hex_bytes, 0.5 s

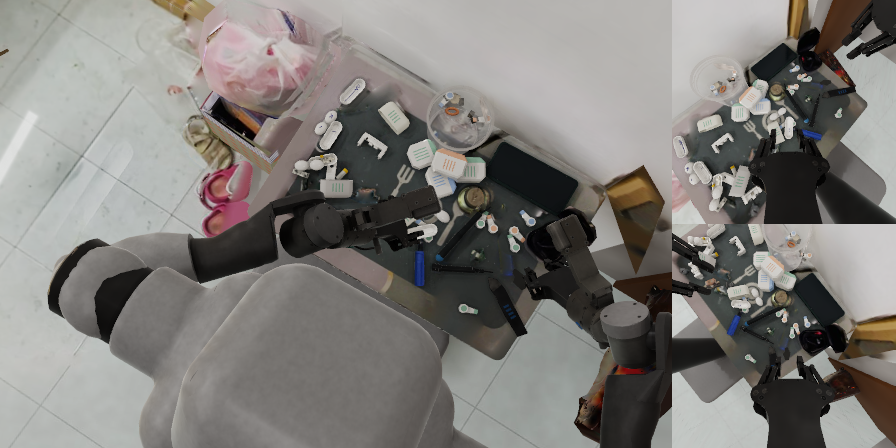R 343 1131 93, -17 89 42, 92 -1 39, 28. L 134 1147 177, 65 74 17, 26 0 -97, 38. Camera 1268, 0 99 15, 100 0 0

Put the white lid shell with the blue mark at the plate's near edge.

done
